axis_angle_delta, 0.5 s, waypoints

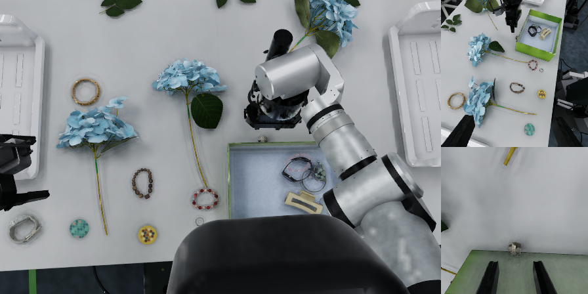R 391 -110 68, -15 9 -98, -4 -100 -9, 39. L 284 320 324, 14 -68 -72, -96 -27 7, 88. Camera 166 13 1055, 18 -1 -98, -6 -100 0

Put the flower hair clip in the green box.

right position: -1.5 0.8 -4.6; rotation: 0.81 0.58 0.03 0.7; gripper: 3.8
